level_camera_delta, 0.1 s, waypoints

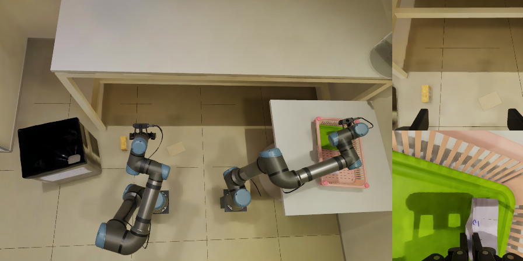R 1092 1581 510, 29 94 18, 93 -32 17, 8. L -170 1576 494, -3 86 51, 100 1 4, 88. Camera 2373, 9 95 31, 100 -9 0

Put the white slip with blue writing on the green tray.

R500500500500500500492
